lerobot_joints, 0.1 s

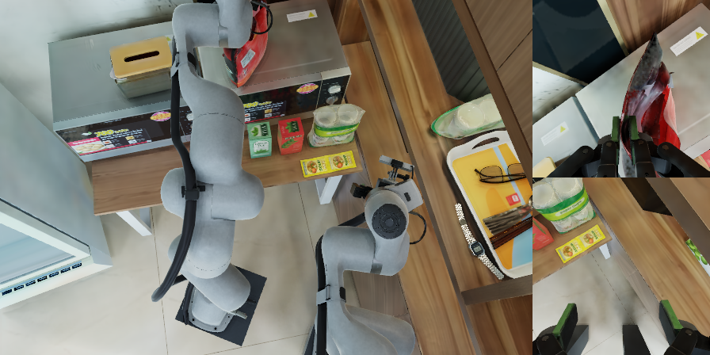R joints 6 -61 8 -159 1 128 12, 355 -144 405, 50 0 -87, 3 -100 2, 86. L joints -21 10 39 -83 -5 126 20, 711 408 546, 53 19 -83, 4 -98 -20, 9. Camera -111 11 1589, 32 12 -94, 35 -94 0
{"right_j1.pos": 6.4, "right_j2.pos": -61.0, "right_j3.pos": 8.3, "right_j4.pos": -159.0, "right_j5.pos": 1.2, "right_j6.pos": 127.5, "right_j7.pos": 11.8, "right_grip.pos": 100, "left_j1.pos": -20.6, "left_j2.pos": 10.5, "left_j3.pos": 38.8, "left_j4.pos": -83.1, "left_j5.pos": -4.9, "left_j6.pos": 125.6, "left_j7.pos": 20.3, "left_grip.pos": 10}

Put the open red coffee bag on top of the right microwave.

{"right_j1.pos": 6.4, "right_j2.pos": -61.0, "right_j3.pos": 8.3, "right_j4.pos": -159.0, "right_j5.pos": 1.2, "right_j6.pos": 127.5, "right_j7.pos": 11.8, "right_grip.pos": 100, "left_j1.pos": -21.7, "left_j2.pos": 8.9, "left_j3.pos": 39.4, "left_j4.pos": -85.4, "left_j5.pos": -2.0, "left_j6.pos": 127.3, "left_j7.pos": 17.9, "left_grip.pos": 6}
